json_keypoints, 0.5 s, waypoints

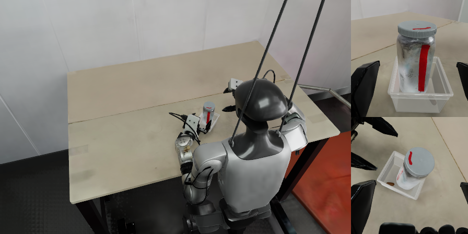R 312 -44 174, 41 65 -64, 91 -35 22, 84. L 307 52 92, 72 -69 -2, -69 -72 1, 74. Camera -409 336 944, 65 -15 -74, -22 -97 0
{"right": {"points": [263.0, -122.1, 250.3, 264.9, -25.7, 162.0, 359.5, -62.3, 185.4]}, "left": {"points": [220.0, 134.9, 94.9, 274.3, 18.0, 93.1, 339.4, 86.4, 91.8]}}

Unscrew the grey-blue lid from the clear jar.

{"done": true}
